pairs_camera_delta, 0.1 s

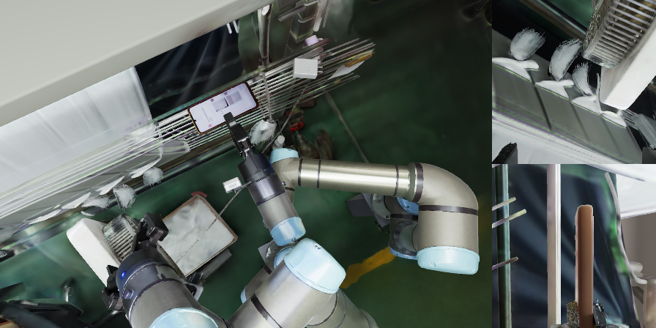R -41 -110 743, -46 -87 17, 0 -19 -98, 12. L -221 147 553, -55 -14 83, -46 87 -15, 88. Camera 1667, 0 -18 -98

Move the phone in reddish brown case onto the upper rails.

R: position x=-1 y=+0 z=+4 rotation rx=+0.1 ry=+0.2 rz=-0.1 grip=-11 | L: position x=+0 y=+0 z=+0
